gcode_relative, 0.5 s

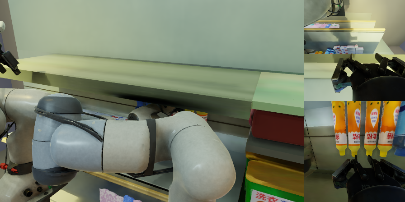R 538 -67 230, 99 -13 -9, 13 99 1, 46. L 133 523 398, 47 0 -88, -3 100 -1, 88. Camera -440 -424 600, 84 43 -32, 46 -89 0

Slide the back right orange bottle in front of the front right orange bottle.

T1 G91 G1 X0.0 Y22.3 Z-0.1 A0.1 B0.3 C2.0 S45.9
T2 G91 G1 X0.0 Y0.0 Z0.0 A0.0 B0.0 C0.0 S87.9
